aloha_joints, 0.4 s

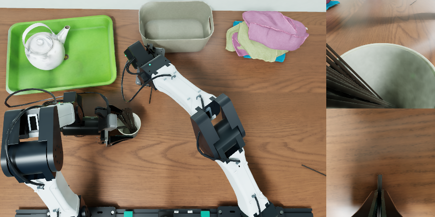R joints 38 143 116 -45 16 42, 469 42 15, 41 -4 -91, -14 -99 -1, 3. L joints 6 114 48 -37 76 103, 274 118 63, 6 -97 -23, -100 -6 0, 66. Camera 44 39 904, 33 -3 -94, -1 -100 3
[0.099, 1.998, 0.839, -0.640, 1.335, 1.800, 0.72, 0.655, 2.494, 2.026, -0.782, 0.282, 0.734, 0.03]

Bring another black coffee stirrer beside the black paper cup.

[0.099, 1.998, 0.839, -0.640, 1.335, 1.800, 0.72, 0.658, 2.459, 2.046, -0.823, 0.291, 0.729, 0.00]
